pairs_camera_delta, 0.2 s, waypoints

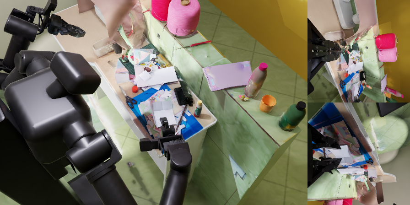R 43 97 1356, -13 -33 94, -8 -94 -34, 30. L -352 -339 1434, 80 17 57, 20 82 -54, 0. Camera 1265, 0 -54 -84

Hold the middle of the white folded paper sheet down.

R: position x=-1 y=+5 z=+4 rotation rx=+0.7 ry=+0.5 rz=-0.9 grip=-1 | L: rotation rx=+0.0 ry=+0.1 rz=+0.0
